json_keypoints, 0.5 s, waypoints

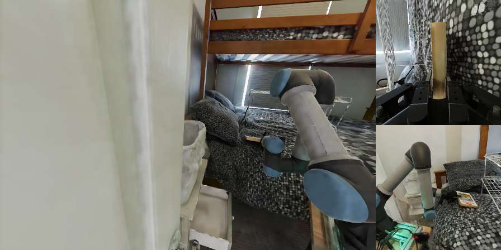R 393 -431 54, 30 -89 -34, -11 33 -94, 19. Camera 260 558 456, 59 -73 -34, -77 -63 4
{"arm": {"points": [356.8, -324.3, 95.2, 395.3, -437.3, 72.3, 391.1, -424.6, 35.7]}}

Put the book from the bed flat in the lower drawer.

{"arm": {"points": [352.0, -306.6, 169.1, 391.1, -414.8, 133.3, 387.3, -408.0, 114.5]}}
